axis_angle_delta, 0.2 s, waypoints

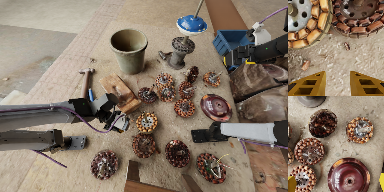R 277 -445 315, 46 -1 -89, 1 -100 1, 93. L 63 83 73, -30 -58 -76, -92 39 7, 25. Camera -33 -5 617, 45 -5 -89, -5 -100 3

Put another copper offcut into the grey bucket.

right position: 0.0 0.0 0.0
left position: -1.9 -0.5 -1.6; rotation: -0.68 -0.72 0.12 3.2; gripper: 2.4
